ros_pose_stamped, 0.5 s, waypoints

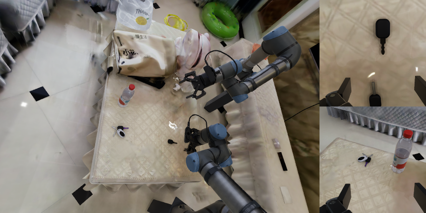R 449 102 294, 43 70 -57, 85 -53 0, 87. L 209 219 73, 0 0 -100, 42 -91 0, 87. Camera 542 692 957, -6 -53 -84, -77 -52 38
right_pose: {position: {x: 0.4493, y: 0.1020, z: 0.2941}, orientation: {x: -0.776, y: -0.429, z: -0.404, w: 0.224}}
right_gripper: {position: 0.0872}
left_pose: {position: {x: 0.2087, y: 0.2191, z: 0.0733}, orientation: {x: -0.976, y: -0.217, z: 0.000, w: 0.001}}
left_gripper: {position: 0.0874}

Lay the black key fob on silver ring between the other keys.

right_pose: {position: {x: 0.4495, y: 0.1021, z: 0.2940}, orientation: {x: -0.776, y: -0.432, z: -0.401, w: 0.225}}
right_gripper: {position: 0.0876}
left_pose: {position: {x: 0.1328, y: 0.1919, z: 0.0252}, orientation: {x: -0.977, y: -0.211, z: 0.003, w: -0.002}}
left_gripper: {position: 0.0871}
